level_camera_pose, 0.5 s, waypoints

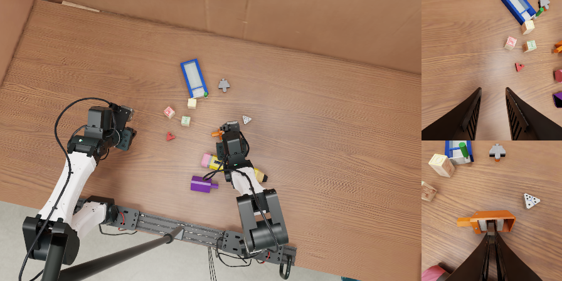R 58 1145 284, -10 78 62, 99 2 13, 9. L -280 1041 286, 24 88 41, 93 -8 -36, 37. Camera 1172, 0 97 24, 100 0 0
R515786321490578562599502513009 L430760322524588541593492464037

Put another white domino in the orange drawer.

R515787322490577563599502514003 L430760322524588541593492464038
